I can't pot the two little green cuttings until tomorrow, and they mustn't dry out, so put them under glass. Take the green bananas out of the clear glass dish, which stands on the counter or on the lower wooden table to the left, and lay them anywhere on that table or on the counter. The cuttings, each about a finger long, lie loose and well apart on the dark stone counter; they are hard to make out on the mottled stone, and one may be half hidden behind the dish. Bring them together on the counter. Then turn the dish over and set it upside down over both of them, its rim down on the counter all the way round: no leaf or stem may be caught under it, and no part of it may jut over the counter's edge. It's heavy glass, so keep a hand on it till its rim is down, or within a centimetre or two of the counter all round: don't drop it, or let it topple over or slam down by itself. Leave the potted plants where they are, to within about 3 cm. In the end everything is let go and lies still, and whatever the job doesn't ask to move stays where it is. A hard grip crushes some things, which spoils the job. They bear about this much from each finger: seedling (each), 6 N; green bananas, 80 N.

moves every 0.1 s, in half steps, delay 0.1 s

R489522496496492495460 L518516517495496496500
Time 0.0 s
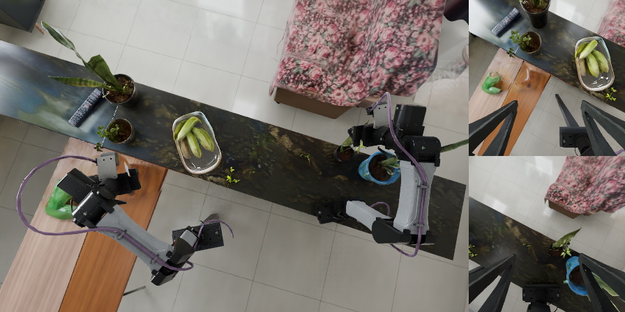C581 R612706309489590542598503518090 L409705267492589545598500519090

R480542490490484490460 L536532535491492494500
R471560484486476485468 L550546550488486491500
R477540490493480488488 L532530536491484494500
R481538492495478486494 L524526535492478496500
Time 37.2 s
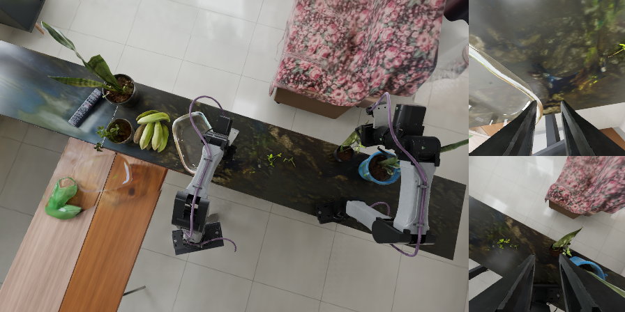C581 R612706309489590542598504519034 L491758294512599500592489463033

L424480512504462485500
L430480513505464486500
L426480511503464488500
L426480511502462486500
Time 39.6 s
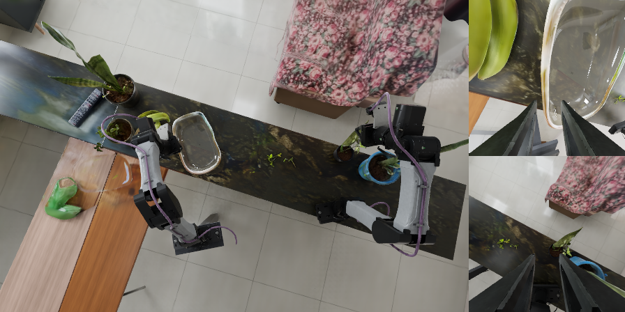C581 R612706309489590542598504519034 L442760298528596509590470532033

L496494505500494497500
L498494507500494497500
L496496505500494497500
L497496502
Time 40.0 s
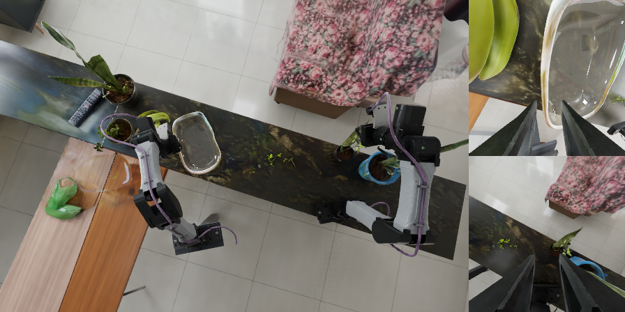C581 R612706309489590542598504519034 L442760299529595510589470533033

hold
hold
hold
hold
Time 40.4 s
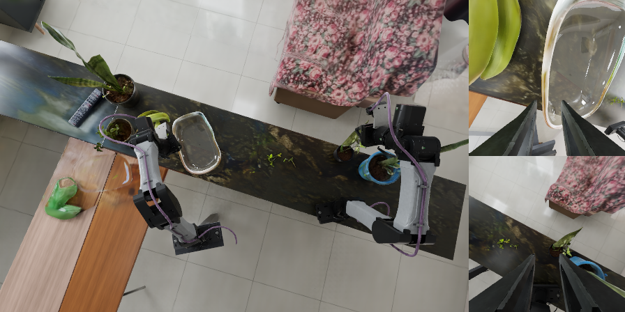C581 R612706309489590542598504519034 L441759299529595510588469535033

hold
L508526504
L516552508
L523578510
L528592511
L525578514
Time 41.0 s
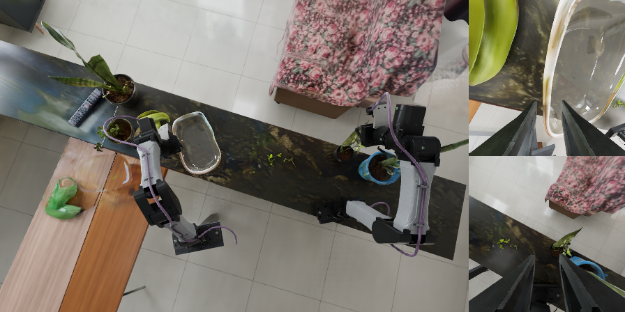C581 R612706309489590542598504519034 L443766299530595509588469536033

L519558516
L512538516507500502500
L510528513
L510522507503502500467
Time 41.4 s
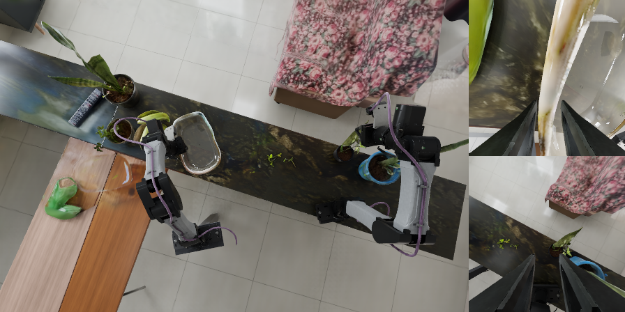C581 R612706309489590542598504519034 L445774300530595509588469536033

L510520500501502502467
L510516497500502500487
L501516494499502506494
L500516490496502505494
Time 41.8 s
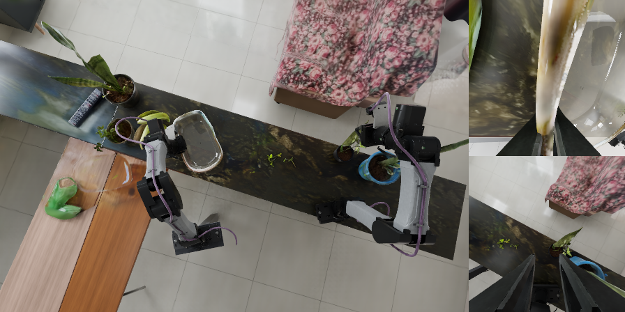C581 R612706309489590542598504519034 L446775302532594511587467535007

L500514490496502505494
L502514489496502505494
L502514489496502505494
L502500489
L502484489
L502454489
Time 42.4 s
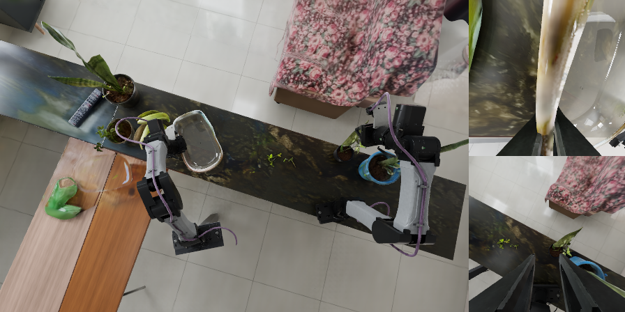C581 R612706309489590542598504519034 L446775302531594511587467535007

L501424492
L501426492
L500432497
L503438500
L504440505506500498494
